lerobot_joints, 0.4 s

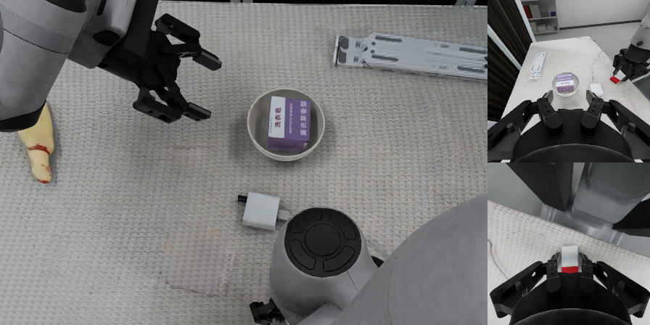R joints 18 2 14 -174 -2 174 151, 232 -96 24, -4 -1 -100, -32 95 0, 41. L joints -22 19 17 -124 -68 114 96, 511 32 160, -11 -78 -61, -98 17 -4, 70. Camera 108 -22 859, 38 0 -92, 1 -100 0
{"right_j1.pos": 17.8, "right_j2.pos": 2.3, "right_j3.pos": 14.3, "right_j4.pos": -174.4, "right_j5.pos": -2.3, "right_j6.pos": 174.3, "right_j7.pos": 150.8, "right_grip.pos": 48, "left_j1.pos": -21.7, "left_j2.pos": 19.4, "left_j3.pos": 16.6, "left_j4.pos": -123.9, "left_j5.pos": -67.6, "left_j6.pos": 114.1, "left_j7.pos": 96.2, "left_grip.pos": 83}

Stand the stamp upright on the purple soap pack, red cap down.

{"right_j1.pos": 17.5, "right_j2.pos": 3.2, "right_j3.pos": 14.7, "right_j4.pos": -173.7, "right_j5.pos": -1.5, "right_j6.pos": 174.1, "right_j7.pos": 149.7, "right_grip.pos": 0, "left_j1.pos": -21.7, "left_j2.pos": 20.8, "left_j3.pos": 16.9, "left_j4.pos": -122.4, "left_j5.pos": -65.3, "left_j6.pos": 112.5, "left_j7.pos": 94.0, "left_grip.pos": 82}
